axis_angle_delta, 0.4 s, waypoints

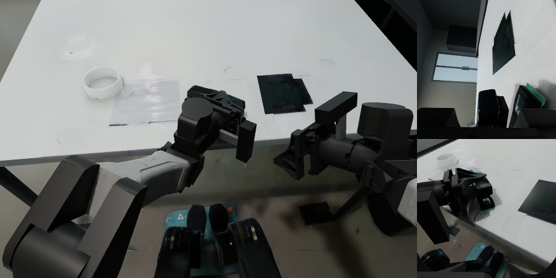R 443 -82 31, 55 67 -49, 72 -68 -13, 66. L 581 81 46, 87 -46 -15, -19 -5 -98, 23. Camera 100 67 521, 59 5 -80, 13 -99 3

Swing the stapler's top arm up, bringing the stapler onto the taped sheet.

right position: 0.4 -0.6 3.3; rotation: 0.14 -0.99 0.03 6.2; gripper: 6.6
left position: 0.0 7.4 0.8; rotation: 0.05 0.05 1.00 16.9; gripper: 0.0
